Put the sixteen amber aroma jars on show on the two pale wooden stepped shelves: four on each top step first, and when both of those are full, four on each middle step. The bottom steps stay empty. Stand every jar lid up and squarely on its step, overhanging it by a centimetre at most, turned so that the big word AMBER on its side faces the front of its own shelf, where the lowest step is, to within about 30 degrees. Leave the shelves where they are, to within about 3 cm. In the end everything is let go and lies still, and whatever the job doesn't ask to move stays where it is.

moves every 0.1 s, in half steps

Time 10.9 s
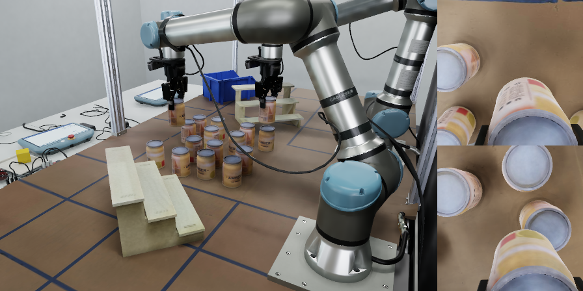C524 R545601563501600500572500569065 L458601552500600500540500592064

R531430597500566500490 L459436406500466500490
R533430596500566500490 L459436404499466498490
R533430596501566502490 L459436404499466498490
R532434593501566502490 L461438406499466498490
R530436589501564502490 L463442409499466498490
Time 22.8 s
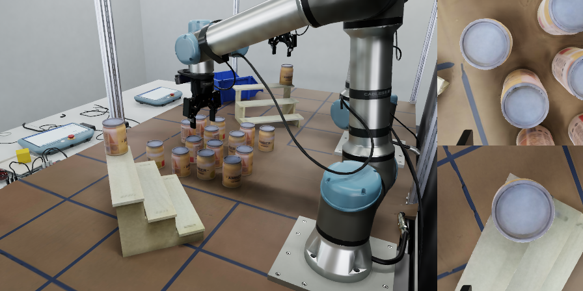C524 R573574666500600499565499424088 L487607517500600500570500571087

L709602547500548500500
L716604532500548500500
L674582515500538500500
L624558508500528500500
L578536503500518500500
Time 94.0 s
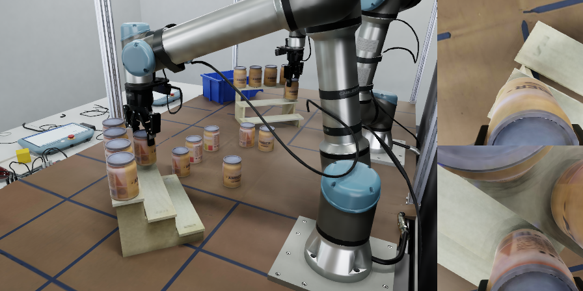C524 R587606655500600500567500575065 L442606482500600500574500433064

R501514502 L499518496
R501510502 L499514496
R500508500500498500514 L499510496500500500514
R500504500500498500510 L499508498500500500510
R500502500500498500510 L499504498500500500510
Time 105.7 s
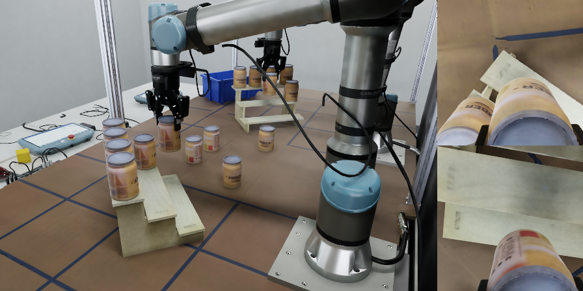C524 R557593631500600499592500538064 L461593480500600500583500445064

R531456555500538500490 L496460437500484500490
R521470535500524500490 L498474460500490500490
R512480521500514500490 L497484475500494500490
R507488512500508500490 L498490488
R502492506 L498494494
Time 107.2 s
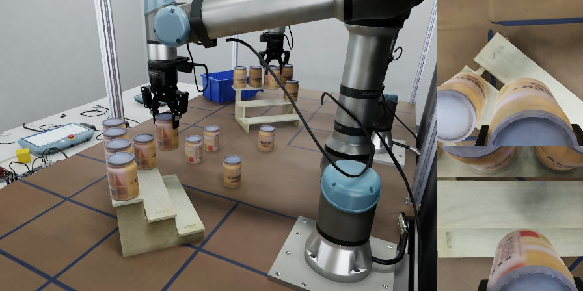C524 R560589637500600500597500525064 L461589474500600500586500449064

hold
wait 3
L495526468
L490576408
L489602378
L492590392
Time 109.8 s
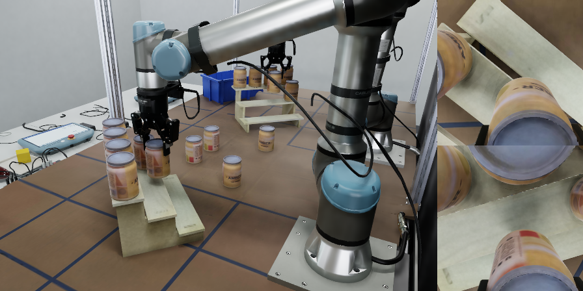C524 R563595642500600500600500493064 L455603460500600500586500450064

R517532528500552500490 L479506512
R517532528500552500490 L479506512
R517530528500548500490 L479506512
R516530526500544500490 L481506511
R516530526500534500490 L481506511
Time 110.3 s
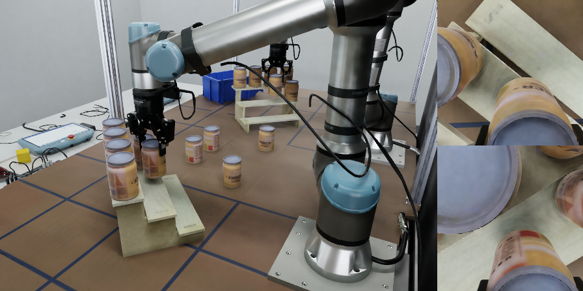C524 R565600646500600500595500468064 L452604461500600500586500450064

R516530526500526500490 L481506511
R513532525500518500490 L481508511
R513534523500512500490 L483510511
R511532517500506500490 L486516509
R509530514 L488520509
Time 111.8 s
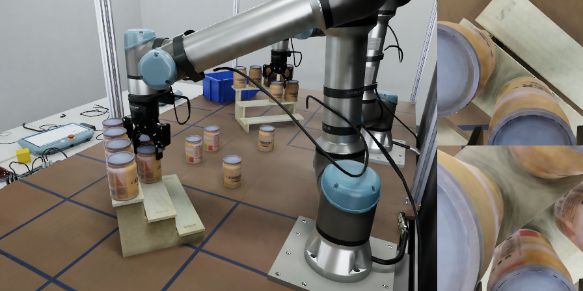C524 R568608650500600500591500459074 L449608463500600500587500450073

R500466500 L501468502
R501446502 L501450502
R499428498 L511432513500494500500
R498416494 L524416525500488500500
R495414481 L539416541500476500500
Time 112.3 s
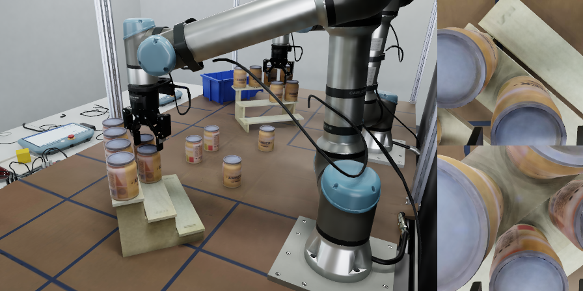C524 R568601650500600500591500459075 L450600464500600500588500452074

R490418467 L552418555500466500500
R488428455500496500508 L555430557500460500509
R486438450500494500508 L554440555500460500509
R488454455500492500513 L544454544500466500513
R491464463500492500513 L534466534500474500513
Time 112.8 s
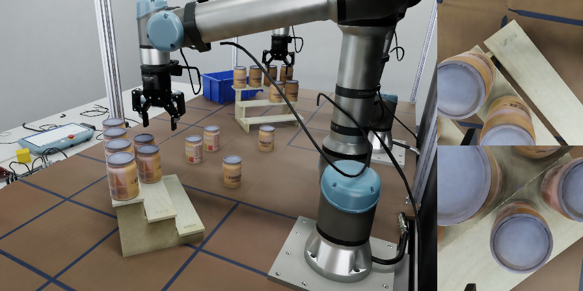C524 R566591644500600500592500460083 L457591472500600500595500469082

R493476475500494500505 L521478522500482500505
R496484484500496500505 L514486514500490500500
R497490491 L507492508
R499494496 L504494505
R499496498 L503496501
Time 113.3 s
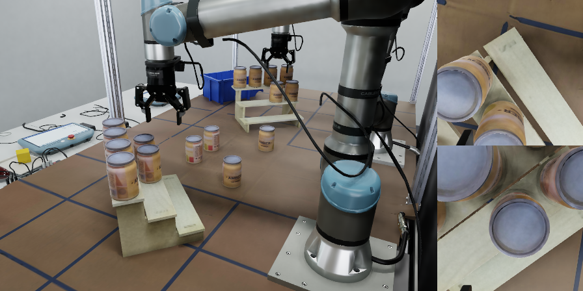C524 R566589641500600499593500462088 L459589474500600500597500475087

R499496498 L501496502
R499496498
R499496498
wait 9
L496512529
L490542606
L496590717
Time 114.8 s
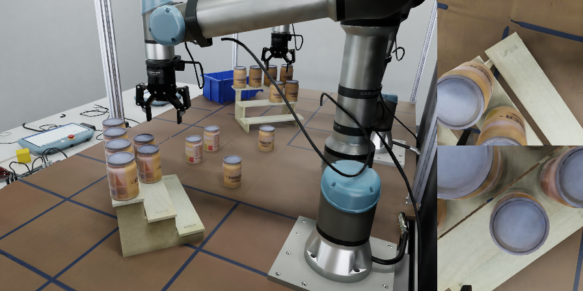C524 R565588641500600500593500462088 L459590478500600500597500475087

L497586701
L526630786
L529604726
L569642781
L562612716
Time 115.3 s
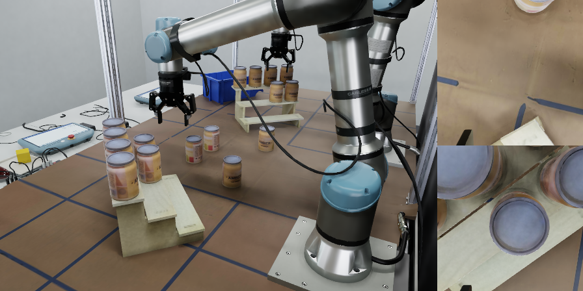C524 R565588641500600500593500462088 L462606515500600500597500475087

L592634741
L575602677
L576594655
L555564603
L537542565
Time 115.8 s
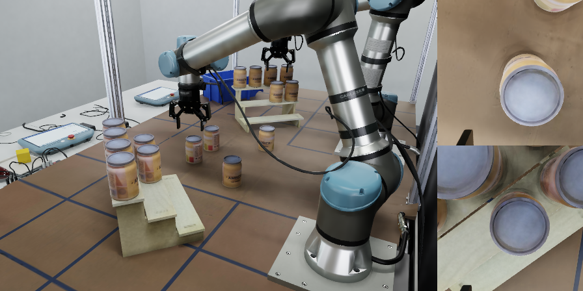C524 R565588641500600500593500462088 L472621541500600500597500475087

L520524537
L509514518
L503508509
L501506504
L501504502
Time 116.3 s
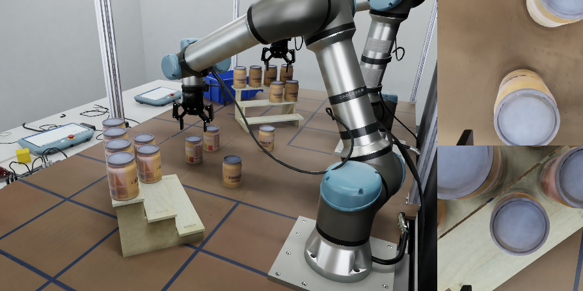C524 R565588641500600500593500463088 L474623545500600500597500475087

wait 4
R491508488500496500500
R465530451500486500500
R430562396500470500500
R400598326500452500500
R385628261500436500500
R410606294500444500500
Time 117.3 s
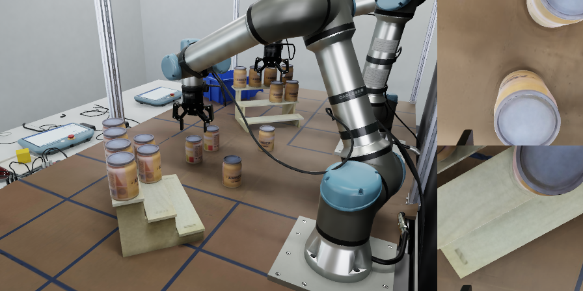C524 R555599624500600499598500479088 L474623545500600500597500475087

R423618260500438500500
R451586320500454500500
R463596290500448500500
R481602273500444500500
R490580316500456500500
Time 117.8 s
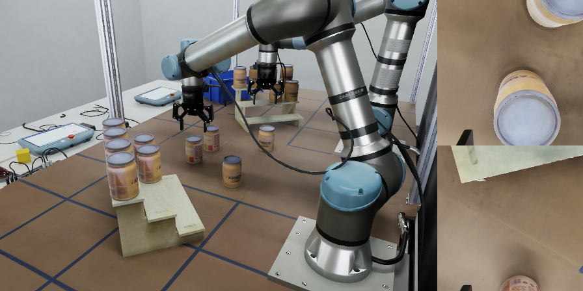C524 R546614592500600499600500507088 L474623545500600500597500475087

R502578320500456500500
R509560361501466502500
R508542401501476502500
R507526438501484502500
R503514467500492500500
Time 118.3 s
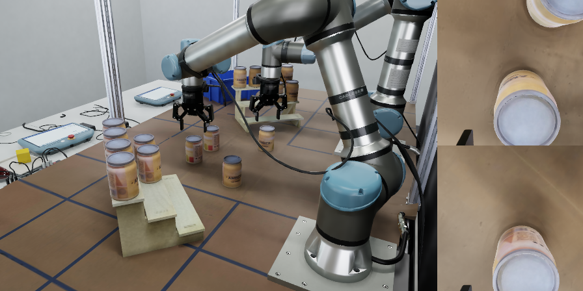C524 R547622572500600500597500524088 L474623545500600500597500475087

R503506484
R499502492
R501500496
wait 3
R500508500 L500508500
R500518500 L500518500
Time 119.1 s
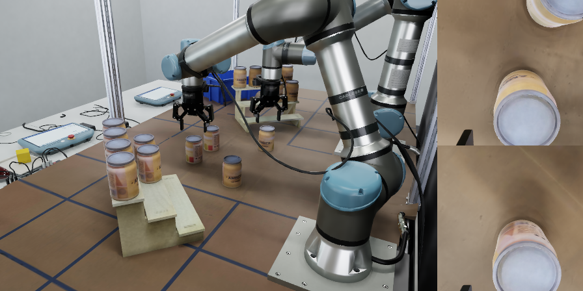C524 R547623571500600500597500525088 L474623545500600500597500475087

R498526501 L500526500
R498532501 L500534500
R498536501 L500538500
R500536500 L500540500
R500538500500500500495 L500540500500500500495
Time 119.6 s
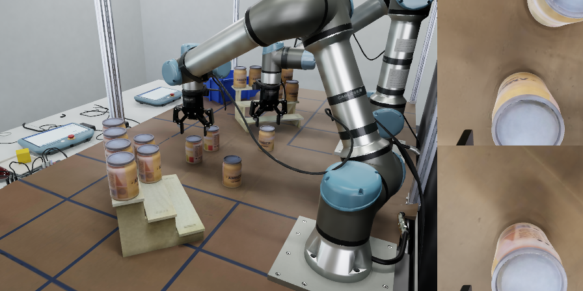C524 R547628571500600500597500525088 L474627545500600500597500475087

R500538500500500500495 L500540500500500500495
R500538500500500500494 L500540500500500500494
R500538500 L500540500
R500536500 L500540500
R500534500 L500538500
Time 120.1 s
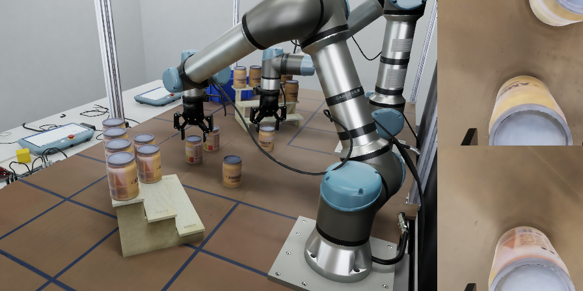C524 R547633571500600500597500525082 L474633545500600500597500475081

R500528500 L500532500
R500524500 L500528500
R500514500 L500518500
R500506500 L500510500
R500500500500500500460 L500502500500500500460
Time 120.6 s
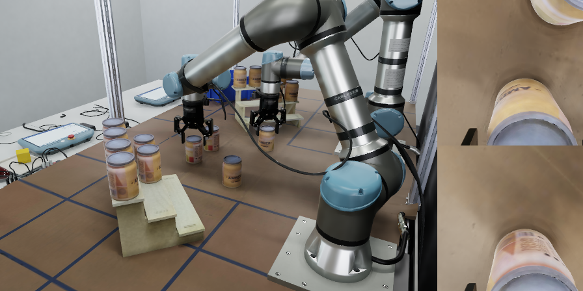C524 R547636571500600500597500525082 L474636545500600500597500475081

R500494500500500500460 L500496500500500500460
R500492500500500500460 L500494500500500500460
R500488500 L500490500
R498484501501500502460 L498486501500500500460
R496482501501500502460 L498482501500500500460
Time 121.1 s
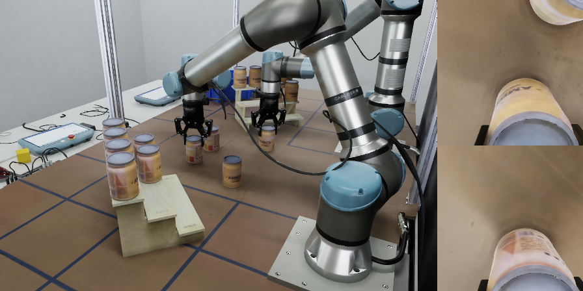C524 R547635571501600499597500525064 L475635545500600500597500475064

R496476501501500502460 L497476499500500500460
R496470501501500502460 L498470494500500500460
R498456501500496500490 L496456478500508500490
R498444501500492500490 L495444463501516502490
R498432501500484500490 L490432433501532502490
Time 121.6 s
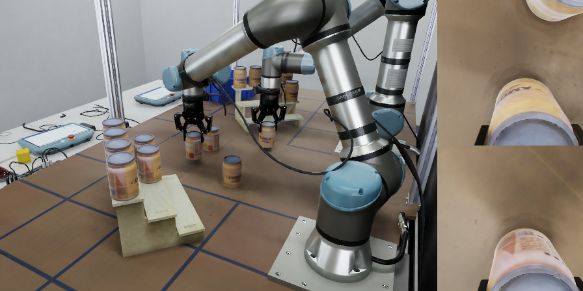C524 R547631571501600500596500526064 L474630543500600500596500472064

R498422501501476502490 L490426408500546500490
R498412513501472502490 L486416381500556500490
R498406524501468502490 L486410362500564500490
R499402562501466502490 L486404352500566500490
R500398594500466500490 L486402345500568500490
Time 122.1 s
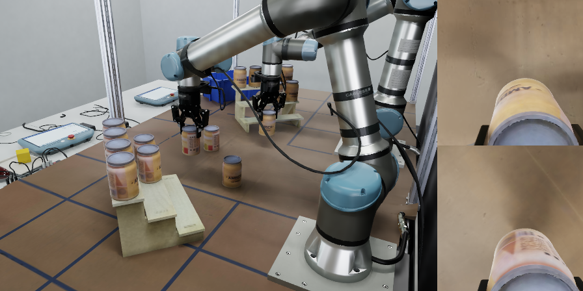C524 R547618574500600500592500540064 L473618526500600500584500446064

R499422585500474500490 L488424381500552500490
R501420602500474500490 L490424380500552500490
R501418614500474500490 L489422376501554502490
R501410632501470502490 L488414364501558502490
R502402646501468502490 L487408354501564502490
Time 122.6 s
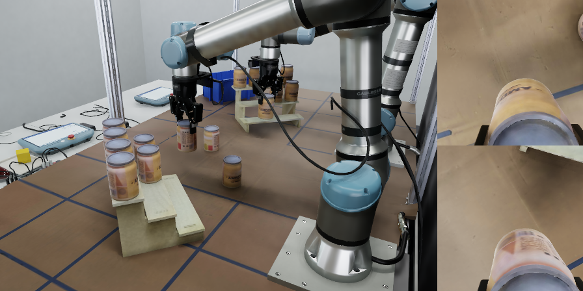C524 R547606590501600500585500553064 L471605506500600500565500424064

R503398652501466502490 L487404347500566500490
R501422619501474502490 L488426381500550500490
R502420621500474500490 L490424380500552500490
R502420623500474500490 L489422376500552500490
R503412635500472500490 L489414366500558500490
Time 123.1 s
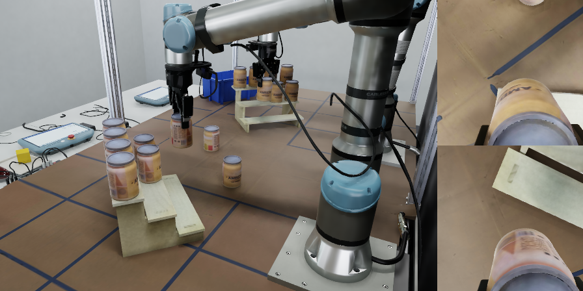C524 R548593609500600500576500565064 L469593487500600500539500408064

R503408642500468500490 L489412359500564500490
R503408642500466500490 L489410359500566500490
R502418627500468500490 L490420374500562500490
R503428612500470500490 L489428389500558500490
R501446585500478500490 L492446415501546502490
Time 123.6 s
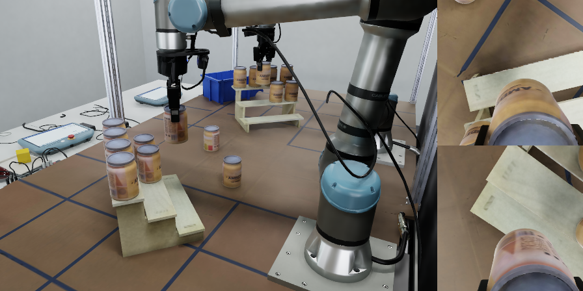C524 R548580629501600500564500577064 L468580467501600500508500400064

R502460563500482500490 L494460438501536502490
R500474540500488500490 L496474461501524502490
R501484525501494502490 L498484477500514500490
R499490515 L498490488500508500490
R499494509 L497494492
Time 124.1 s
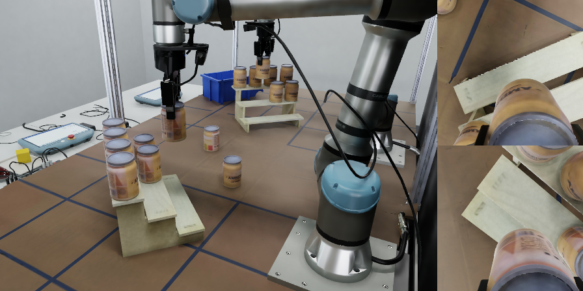C524 R548577635500600500559500580064 L467577461500600500495500400064

R499496504 L499496496
R499496503 L497498497
R499498503 L497498499
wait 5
R499506504 L491502488500502500490
R500514506 L486504480500506500490
R499514504 L486504480
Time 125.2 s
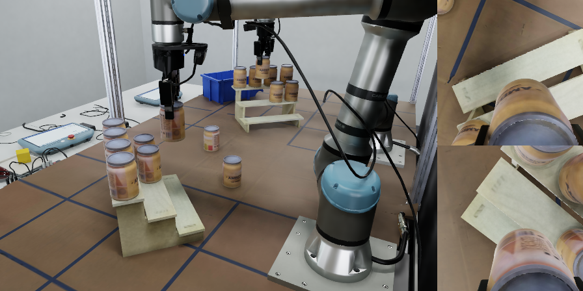C524 R548577636500600500560500580064 L466576460500600500494500400064

R500520506 L482506475500512500490
R501524508 L481508471500516500490
R500522506 L485508476500514500490
R500524506 L483508472500518500490
R501526508 L481510471500520500490
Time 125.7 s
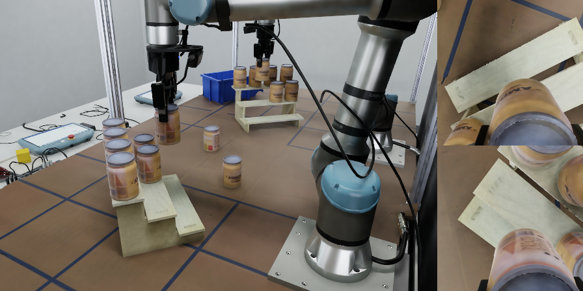C524 R548580637499600501560500580064 L464577456500600500487500401064

R500522506 L485508476500516500490
R500526506 L481508473500518500490
R501528508 L480510469500520500490
R500524506 L485508476500516500490
R500526506 L483510472500518500490
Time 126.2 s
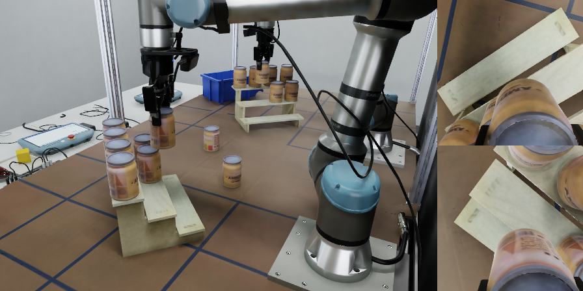C524 R548583638499600501560500580064 L461578452500600500477500403064

R501526508 L480510469500520500490
R500522506 L485508476500516500490
R500524506 L483510472500516500490
R501526508 L480510469500516500490
R500522506 L485508476500512500490
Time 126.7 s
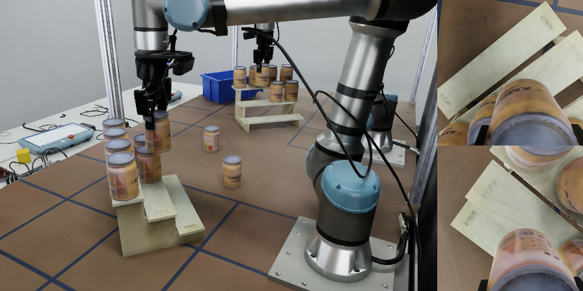C524 R548586639499600501560500580064 L458579448500600500469500405064

R500526506 L484514474500510500490
R501528508 L484518474499508498490
R499530509 L486528480499506498490
R500534511 L490538484
R501526508 L494532489
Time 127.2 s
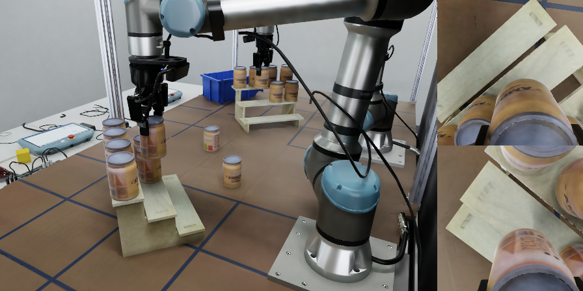C524 R548590640499600501560500580064 L456582445500600500465500406064

R501528508 L498538494
R501528508 L499540496
R500524506 L499534498
R500526506 L499536498
R500528506 L502540499
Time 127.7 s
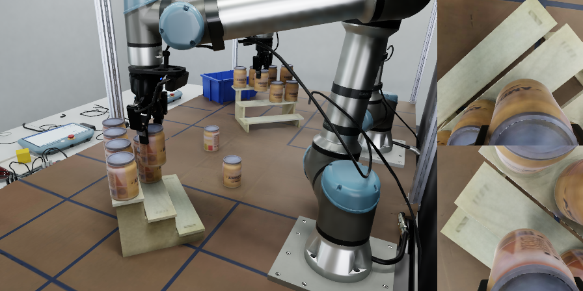C524 R548593641499600501560500580064 L456587444500600500465500406064

R500522506 L502532499
R500524506 L502538499
R501526508 L502540499
R500522506 L500534500
R500526506 L500536500
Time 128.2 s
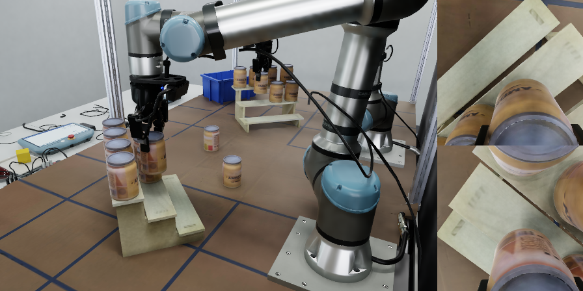C524 R548597643499600501560500580064 L456592444500600500465500406064

R500528506 L500540500
R500524506 L502532499
R500526506 L502536499
R501528508 L502540499
R500522506 L502534499
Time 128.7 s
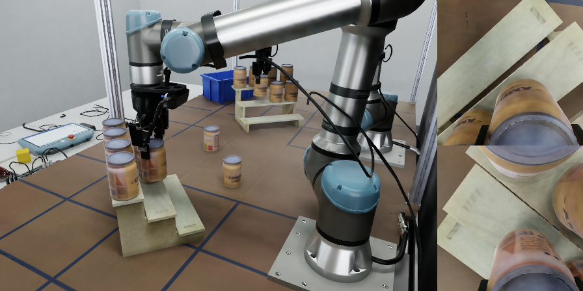C524 R548600644499600501560500580064 L456597444500600500465500406064

R500524506 L502538499
R501526508 L502540499
R500522506 L502532499
R500526506 L500536500
R499528504 L500540500
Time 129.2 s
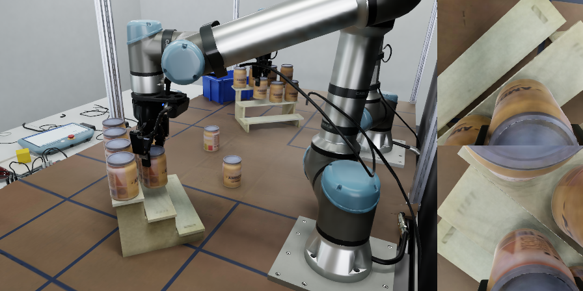C524 R548603645499600501560500580064 L456602444500600500465500406064

R501524504 L500534500
R501524502 L502532499
R501524502 L502528499
R500522500 L502524499
R500522500 L502522499
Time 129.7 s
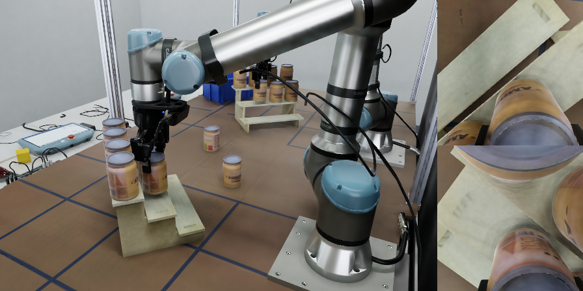C524 R548606645499600501560500580064 L456606444500600500465500406064

R500518500 L502518499
R502514499 L502514499
R502510499499500498514 L502510499500500500514
R502508499499500498510 L502508499500500500510
R502506499499500498510 L502506499500500500510
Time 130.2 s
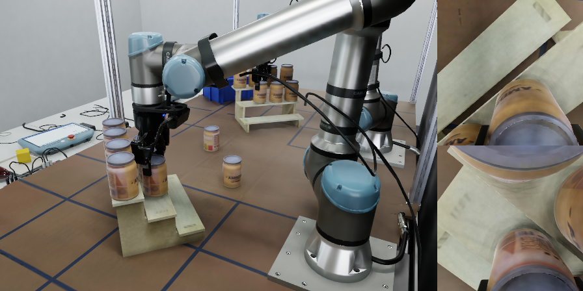C524 R548608645500600500560500580066 L456608444500600500465500406065

R502504499499500498510 L500504500500500500510
R499494498499500498507 L500492500500500500507
R499484498 L500482500
R499458498 L502458499
R499436498 L502434499
